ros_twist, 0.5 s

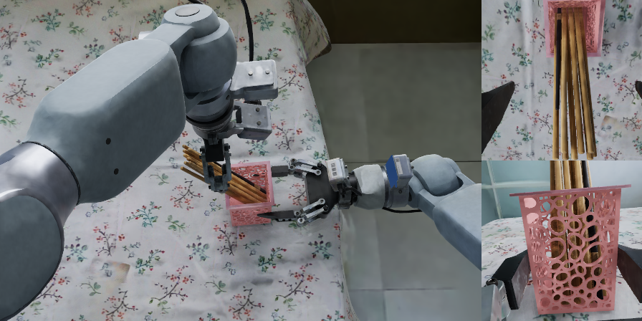R 504 -33 54, 6 100 3, 100 -6 0, 70. L 512 29 196, -1 -7 -100, -100 6 0, 101. Camera 95 59 1132, 40 -6 -91, -14 -99 0

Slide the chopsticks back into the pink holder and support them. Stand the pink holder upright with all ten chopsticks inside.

right_twist: {linear: {x: -0.001, y: -0.003, z: -0.003}, angular: {x: 0.00, y: 0.00, z: 0.00}}
right_gripper: {position: 0.067}
left_twist: {linear: {x: 0.000, y: -0.005, z: 0.012}, angular: {x: 0.01, y: 0.00, z: 0.00}}
left_gripper: {position: 0.101}
